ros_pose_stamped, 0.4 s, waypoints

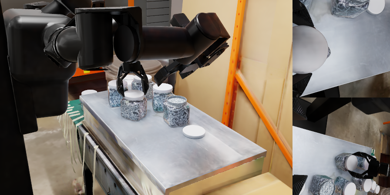R 293 -323 446, -11 68 -72, 99 17 0, 103. L 329 -6 263, -9 -41 -91, -98 17 1, 91. Camera -245 -1157 813, 44 81 -39, 88 -48 0
right_pose: {position: {x: 0.2927, y: -0.3232, z: 0.4464}, orientation: {x: -0.598, y: -0.710, z: -0.241, w: 0.283}}
right_gripper: {position: 0.1030}
left_pose: {position: {x: 0.3287, y: -0.0064, z: 0.2633}, orientation: {x: 0.629, y: -0.748, z: 0.131, w: 0.167}}
left_gripper: {position: 0.0909}

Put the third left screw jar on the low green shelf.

right_pose: {position: {x: 0.2926, y: -0.3234, z: 0.4462}, orientation: {x: -0.598, y: -0.710, z: -0.241, w: 0.283}}
left_pose: {position: {x: 0.3299, y: -0.0082, z: 0.3200}, orientation: {x: 0.627, y: -0.748, z: 0.137, w: 0.169}}
left_gripper: {position: 0.0721}
